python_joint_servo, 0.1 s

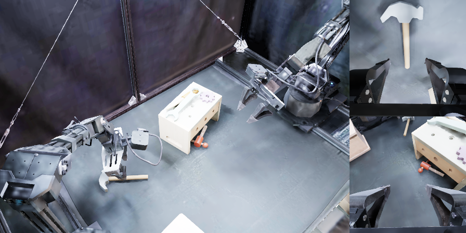R joints -2 -36 58 -24 20 46, 35 -158 162, 17 72 -67, 90 -39 -20, 63. L joints 45 -4 40 -19 52 92, 168 226 67, -15 -22 -96, 81 -59 1, 63. Camera -357 451 906, 52 -43 -74, -63 -77 0
right.servo_j([-0.028, -0.624, 1.017, -0.420, 0.355, 0.808])
right.gripper.move(0.063)
left.servo_j([0.782, -0.073, 0.701, -0.333, 0.907, 1.600])
left.gripper.move(0.063)

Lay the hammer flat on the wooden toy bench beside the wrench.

right.servo_j([-0.012, -0.631, 1.027, -0.444, 0.362, 0.837])
left.servo_j([0.830, -0.048, 0.724, -0.330, 0.898, 1.650])
